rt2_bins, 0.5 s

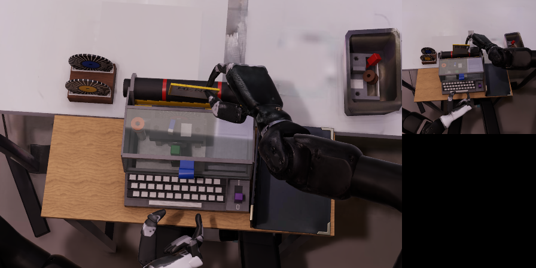R 541 -44 247, 18 87 -45, 98 -10 19, 2, tips -28 98 157, -32 128 171, -34 100 113, -51 109 108, -70 116 101. L 336 11 138, 100 -2 -3, -3 -96 -26, 55, tips -11 99 154, -11 178 147, 8 124 97, 22 122 94, 44 125 93. Camera 157 -28 1267, 28 -1 -96, -2 -100 0

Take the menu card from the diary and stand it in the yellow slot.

0 131 133 121 106 122 136 255 128 128 128 128 128 128 128 128 128 128 128 128 128 128 128 128 128 128 128 128 128 4 128 128 128 128 128 128 128 128 128 128 128 128 128 128 128
